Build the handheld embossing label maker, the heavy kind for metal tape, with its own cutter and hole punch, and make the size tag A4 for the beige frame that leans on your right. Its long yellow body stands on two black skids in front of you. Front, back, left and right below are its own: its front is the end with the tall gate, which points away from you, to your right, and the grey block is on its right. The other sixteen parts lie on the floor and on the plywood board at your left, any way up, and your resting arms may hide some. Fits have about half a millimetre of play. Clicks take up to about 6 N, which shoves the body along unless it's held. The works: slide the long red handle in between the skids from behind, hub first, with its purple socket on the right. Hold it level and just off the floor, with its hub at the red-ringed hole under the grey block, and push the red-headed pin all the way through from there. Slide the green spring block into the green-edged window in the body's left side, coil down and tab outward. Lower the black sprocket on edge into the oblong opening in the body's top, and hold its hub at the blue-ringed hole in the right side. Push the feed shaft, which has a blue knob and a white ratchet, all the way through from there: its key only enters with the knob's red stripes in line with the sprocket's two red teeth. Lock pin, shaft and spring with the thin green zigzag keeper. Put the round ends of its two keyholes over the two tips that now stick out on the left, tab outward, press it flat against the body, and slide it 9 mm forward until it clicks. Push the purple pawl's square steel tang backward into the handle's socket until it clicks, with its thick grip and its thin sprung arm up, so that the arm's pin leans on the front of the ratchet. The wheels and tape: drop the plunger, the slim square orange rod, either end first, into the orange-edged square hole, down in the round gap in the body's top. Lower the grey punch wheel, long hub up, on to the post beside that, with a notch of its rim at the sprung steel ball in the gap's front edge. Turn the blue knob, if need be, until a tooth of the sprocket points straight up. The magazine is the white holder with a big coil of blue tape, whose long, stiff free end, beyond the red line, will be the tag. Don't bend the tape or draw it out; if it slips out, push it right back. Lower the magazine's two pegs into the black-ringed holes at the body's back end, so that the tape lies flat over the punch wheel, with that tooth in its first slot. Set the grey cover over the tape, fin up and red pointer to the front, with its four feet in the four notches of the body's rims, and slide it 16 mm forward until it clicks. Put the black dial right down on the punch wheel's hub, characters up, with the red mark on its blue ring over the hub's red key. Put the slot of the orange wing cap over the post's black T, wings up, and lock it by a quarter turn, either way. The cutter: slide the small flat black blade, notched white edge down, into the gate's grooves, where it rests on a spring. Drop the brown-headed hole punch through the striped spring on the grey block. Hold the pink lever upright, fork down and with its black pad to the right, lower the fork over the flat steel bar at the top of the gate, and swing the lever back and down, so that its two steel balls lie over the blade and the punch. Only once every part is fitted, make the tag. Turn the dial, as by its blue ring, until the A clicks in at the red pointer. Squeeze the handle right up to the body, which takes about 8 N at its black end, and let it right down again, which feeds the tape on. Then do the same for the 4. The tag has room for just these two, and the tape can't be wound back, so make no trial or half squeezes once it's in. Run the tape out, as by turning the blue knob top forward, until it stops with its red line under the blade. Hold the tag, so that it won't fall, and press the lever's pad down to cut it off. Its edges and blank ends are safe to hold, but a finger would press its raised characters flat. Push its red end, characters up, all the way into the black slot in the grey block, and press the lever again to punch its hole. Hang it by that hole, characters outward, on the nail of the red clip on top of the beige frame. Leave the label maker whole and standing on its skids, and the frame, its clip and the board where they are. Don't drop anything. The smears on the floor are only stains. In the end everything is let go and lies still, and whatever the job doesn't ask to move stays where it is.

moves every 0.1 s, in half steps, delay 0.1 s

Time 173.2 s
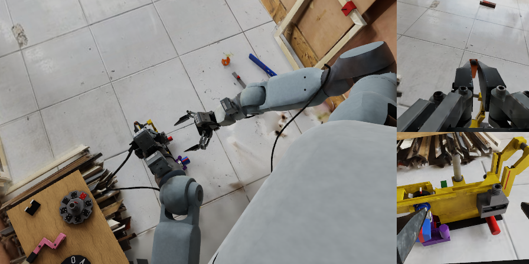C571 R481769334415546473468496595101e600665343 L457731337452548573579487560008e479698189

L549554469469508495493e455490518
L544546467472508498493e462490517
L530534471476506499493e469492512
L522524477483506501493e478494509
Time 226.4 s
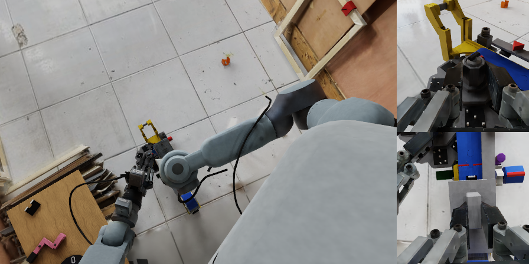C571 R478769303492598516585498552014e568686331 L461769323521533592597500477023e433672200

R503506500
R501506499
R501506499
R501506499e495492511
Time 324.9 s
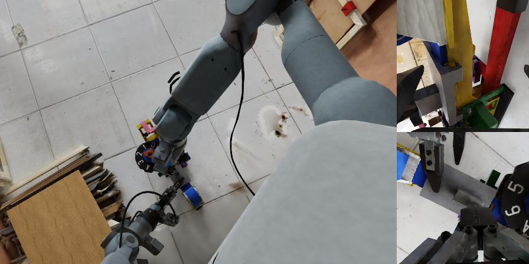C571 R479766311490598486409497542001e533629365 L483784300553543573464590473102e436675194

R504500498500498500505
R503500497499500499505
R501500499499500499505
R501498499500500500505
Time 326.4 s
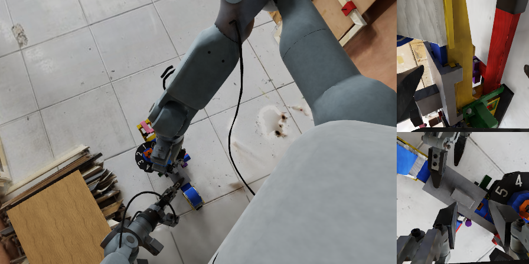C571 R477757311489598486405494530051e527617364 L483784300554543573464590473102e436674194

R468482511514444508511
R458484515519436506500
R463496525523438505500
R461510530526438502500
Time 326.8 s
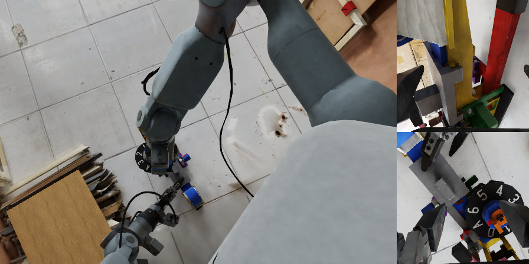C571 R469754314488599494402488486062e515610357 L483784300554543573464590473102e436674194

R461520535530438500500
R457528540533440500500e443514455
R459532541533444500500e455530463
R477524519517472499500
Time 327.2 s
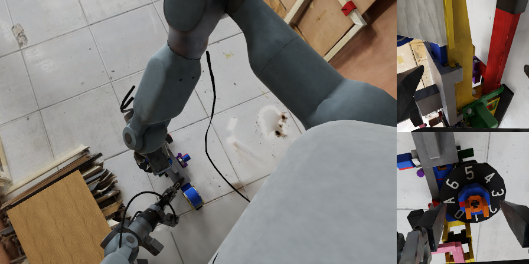C571 R460759322487598511418496443062e503609349 L483784300554543573464590473102e436674194

R493510502504494498500
R502502504
hold
hold
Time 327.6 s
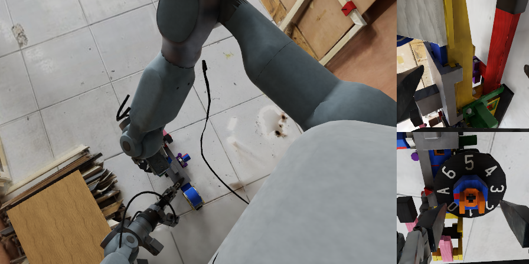C571 R459760322487598513420497440062e501612347 L483784300554543573464590473102e436674194

hold
R501514501
R500526503
R499530504500498500496e516544515
R496526504e523544519
R497522500
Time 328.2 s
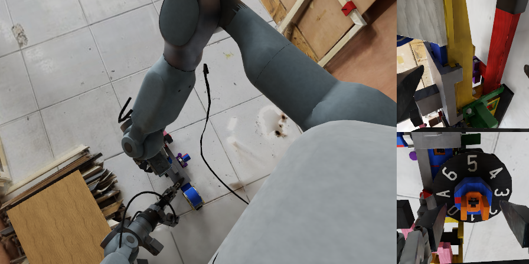C571 R459765323487598513420498440059e502616348 L483784300554543573464590473102e436674194

R496510499
R497508500
R496512499e519530512
R496516499e522536515
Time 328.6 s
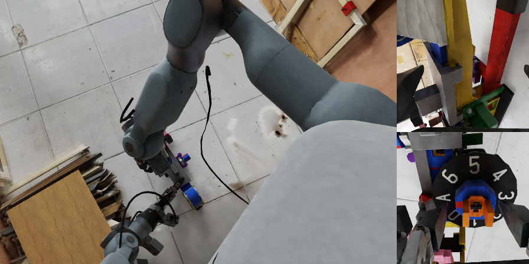C571 R459767323487598513421498439058e504620349 L483784300554543573464590473102e436674194

R499516499
R496510499
R496504502499500501460
R496500499499500501460e509510505
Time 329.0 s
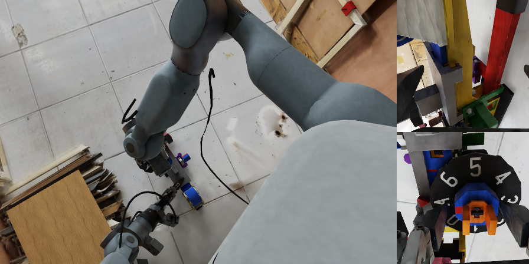C571 R459770323487598512420497440048e506624350 L483784300554543573464590473102e436674194

R497500500501500501460e509508505
R500500500500500500460
R500500500500500500460
R499500501500500500460
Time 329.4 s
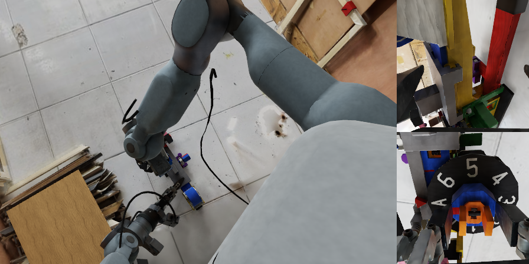C571 R458770323487598512420497439046e507625351 L483784300554543573464590473102e436674194

hold
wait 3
R499500501500472500490
R499500501500442500490
R501500501501430501490
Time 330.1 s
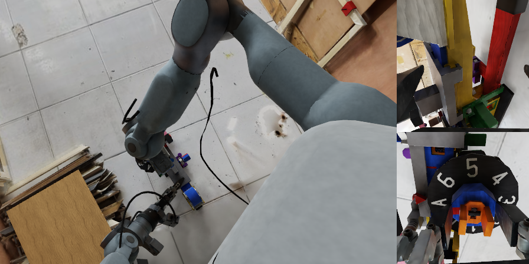C571 R458770323485598509435497424046e507624351 L483784300554543573464590473102e436674194

R501500501501430501490e510488510
R501500501500430500490e516494515
R501500501497432500490
R500500503500432500490
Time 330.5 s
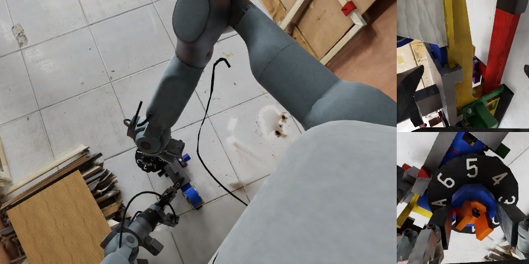C571 R457770323482598500482497402046e507620352 L483784300554543573464590473102e436674194

R500500503500432500490
R499500501500430500490e504494504
R499500501500430500490e509500508
R497500500500434500490
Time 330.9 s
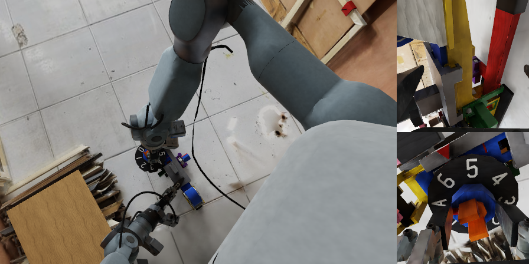C571 R457770323484598491533497406046e505616351 L483784300554543573464590473102e436674194

R499500501500432500490
R499500501500430500490e490494490
R499500501500432500490e496500496
R499500499500434500490
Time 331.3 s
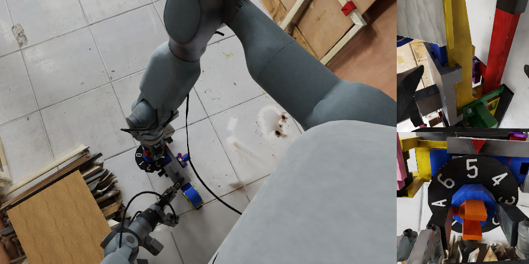C571 R457770322490598485575497434046e503614349 L483784300554543573464590473102e436674194

R499500499500432500490
R499500499499430499490e487504488
R500500500499430499490e496510496
R499500499499462499490
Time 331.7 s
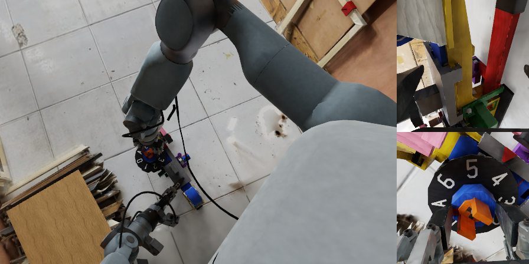C571 R457770321499598482598497480046e500614346 L483784300554543573464590473102e436674194

R500500500500490500490
hold
hold
hold
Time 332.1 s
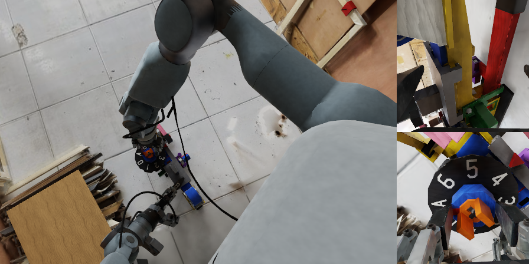C571 R457770321500598482599497485046e500615346 L483784300554543573464590473102e436674194

hold
R501500499500500500516
R501500499500500500516
R501500499500500500514e519514518
R501500499500500500505e525518523
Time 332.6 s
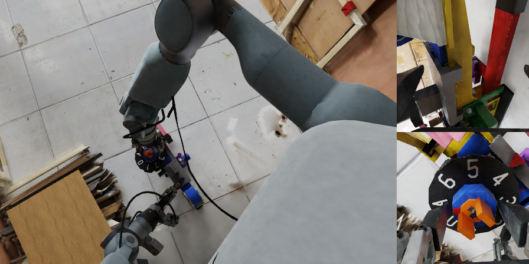C571 R456769322499598483599498485060e501614347 L483784300554543573464590473102e436674194

R503482497
R503462497
R503444506
R503436506e535462527
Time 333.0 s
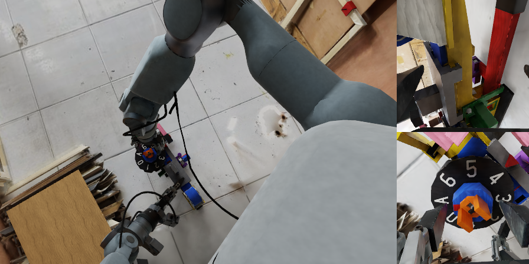C571 R457763323499598482599498485060e505611351 L483784300554543573464590473102e436674194

R511434497501500499479e539460528
R514432485501502499479
R518432478503498497460
R519436482503498497470
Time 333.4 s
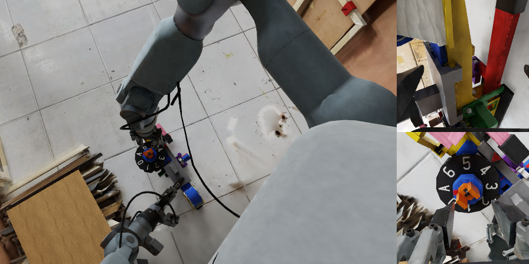C571 R459750322500599485599498484033e511602354 L483784300554543573464590473102e436674194

R534442472506500497474e527456509
R553444462511500497487e527458509
R561482450511498497495
R558520450508496497500
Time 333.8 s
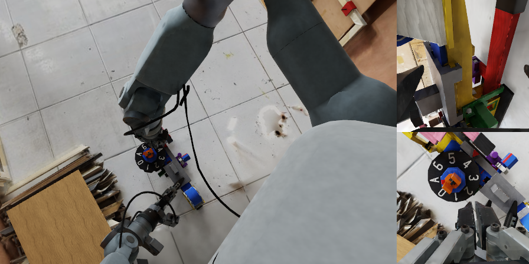C571 R466741318500600492599498483003e514596355 L483784300554543573464590473102e436674194

R557538457510498495500
R546552469507498496500
R530558476
R521554489503500497500
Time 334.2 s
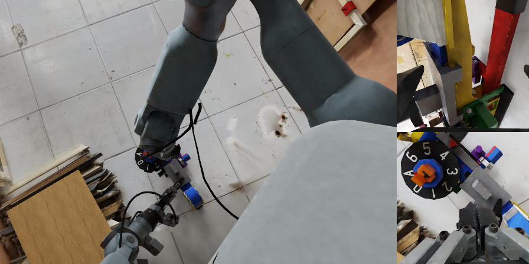C571 R474749311502600497599498485003e511601354 L483784300554543573464590473102e436674194

R515544495
R511534494504500498500
R510522498
R504518498
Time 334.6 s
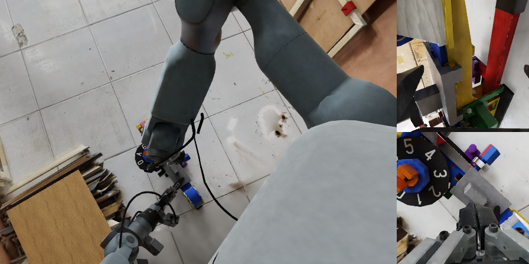C571 R477758310503600499599497485003e508608353 L483784300554543573464590473102e436674194

R501518501
R501518501
R503518500
R503518500
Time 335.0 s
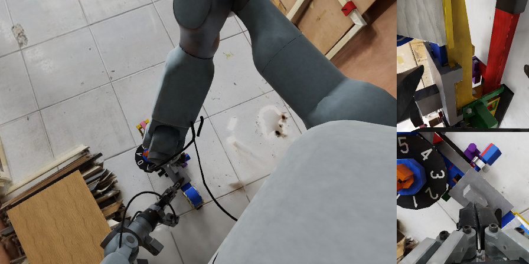C571 R476761310503600499599497484003e507611352 L483784300554543573464590473102e436674194

R503516500
R501514501
R501510501
R503504500
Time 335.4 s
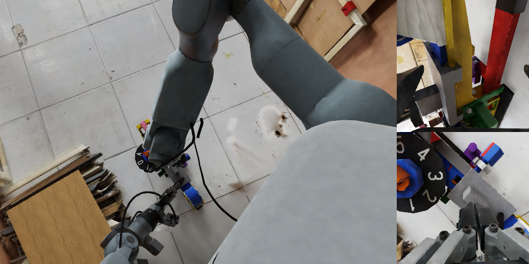C571 R477764310503600499599497484003e507613352 L483784300554543573464590473102e436674195

hold
hold
R501508499 L509504508501500501500
R501514499 L517508514
R501512499 L519508512500498503500
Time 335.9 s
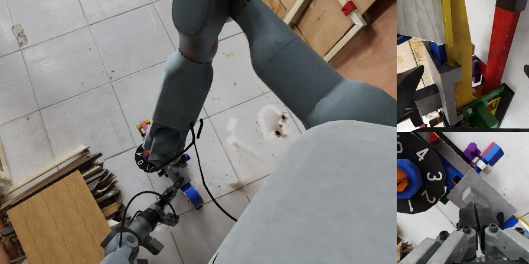C571 R477765310503600499599497485003e506614352 L484785301553543573464589474102e436675195

R504510501500500497500 L516508509
R507508501 L514508508
R507508501 L513506509
R513510501500500497500 L512506508
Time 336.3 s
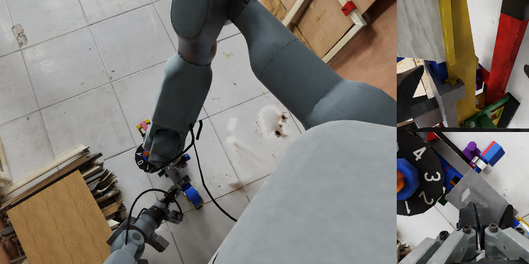C571 R477766310503600499599497485003e506615351 L487786302553544573463589474102e438676197

R517512502 L510504510
R516512501 L512502511
R514512502 L512500511
R514512502 L507502507
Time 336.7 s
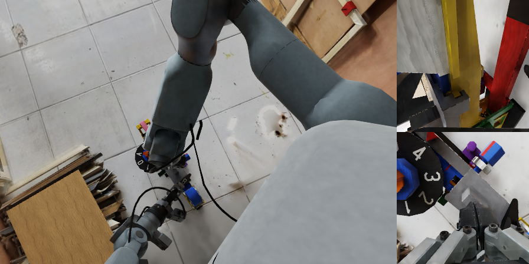C571 R477766310503600499599497485003e506615351 L489787304552544573463589473102e439677198

R514512502 L506500503
R514512502
R514512502
R514512502
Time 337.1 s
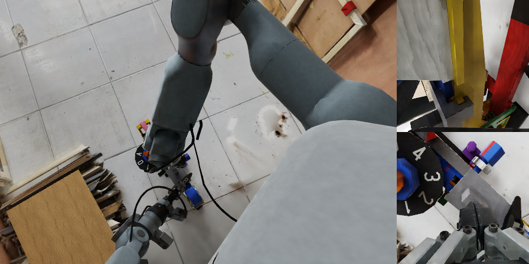C571 R477766309503600499599497485003e506615351 L490786304552544573463589474102e439677198

R514512502
R514512502
R514512502
R514512502
R514512502 L502494504501500499500
R514512502 L503486506504500496500
R514512502 L504480504503500494500
R514512502 L506478505503500494500
R514512502 L509472508505502494500
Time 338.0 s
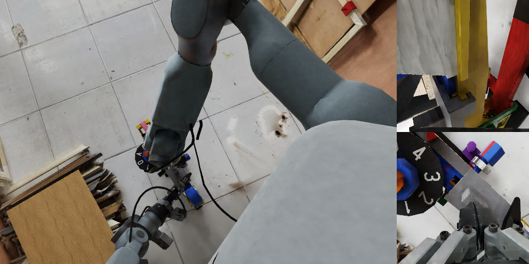C571 R477766309503600499599497485003e506615351 L489785304552542574465590473102e439677197

R514512502 L512470511507502493500
R514512502 L509468511507502493500
R514512502 L509466511507502493500
R514512502 L506462511507502493500
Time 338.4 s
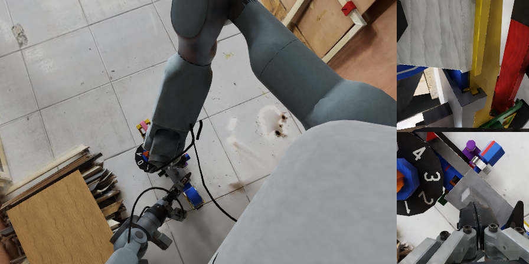C571 R477766309503600499599497485003e506615351 L490783304554539574467591475102e438677196

R514512502 L507462512508502491500
R514512502 L507462512508502491500
R514512502 L506462514508500491500
R514512502 L508460518508500491500
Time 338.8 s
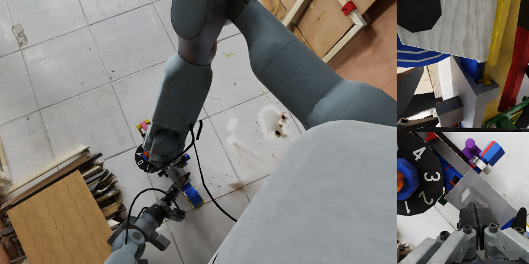C571 R477766309503600499599497485003e506615351 L489779304555536575470593478102e437676196

R514512502 L509458520510502493500
R514512502 L511460521508502494500
R514512502 L511462524508502494500
R514512502 L512462525508500494500
